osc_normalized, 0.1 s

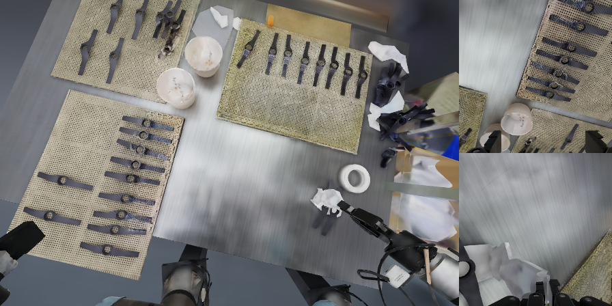R 408 -159 147, 43 52 -74, 34 66 67, 8. L 341 448 427, 46 13 -88, -30 95 -1, 88. Camera 450 236 583, 11 -3 -99, 20 -98 5

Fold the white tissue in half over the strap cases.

[-0.035, -0.071, -0.028, 0.119, -0.061, -0.001, 1.00, 0.000, 0.000, 0.000, 0.000, 0.000, 0.000, -1.00]
